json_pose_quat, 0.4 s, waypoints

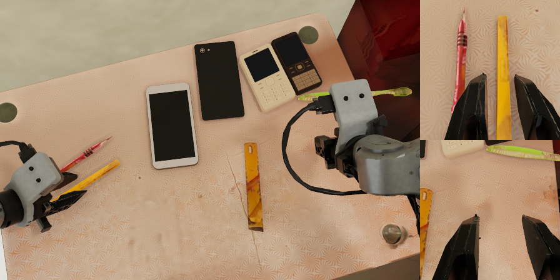R 280 -233 87, 49 -3 -87, -4 -100 1, 38. L 317 156 10, 30 -69 -66, -92 -40 1, 24. Camera 98 -10 735, 32 -7 -94, -22 -98 0
{"right": {"position": [0.280, -0.233, 0.087], "rotation": [0.011, 0.967, -0.017, 0.254], "gripper": 0.038}, "left": {"position": [0.317, 0.156, 0.010], "rotation": [0.230, 0.763, -0.497, 0.343], "gripper": 0.024}}

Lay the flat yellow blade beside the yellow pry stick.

{"right": {"position": [0.268, -0.166, 0.068], "rotation": [0.017, 0.969, -0.051, 0.242]}, "left": {"position": [0.311, 0.167, 0.051], "rotation": [0.248, 0.744, -0.512, 0.349], "gripper": 0.066}}
